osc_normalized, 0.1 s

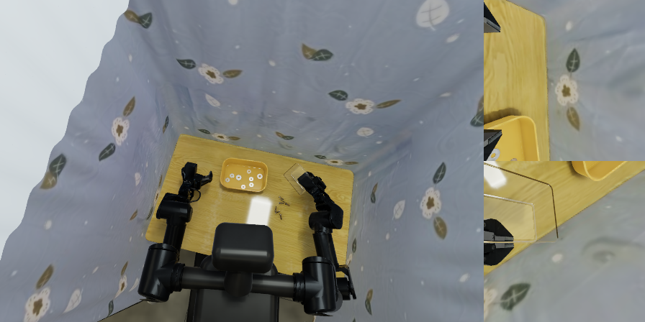R 474 -311 133, 74 16 -65, 57 -65 49, 3. L 458 219 161, 80 -15 -58, -18 -98 1, 107. Camera 64 6 1420, 34 1 -94, 8 -100 2

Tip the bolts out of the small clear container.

[0.013, -0.028, -0.041, 0.082, 0.065, -0.036, 1.00, 0.000, 0.000, 0.000, 0.000, 0.000, 0.000, -1.00]
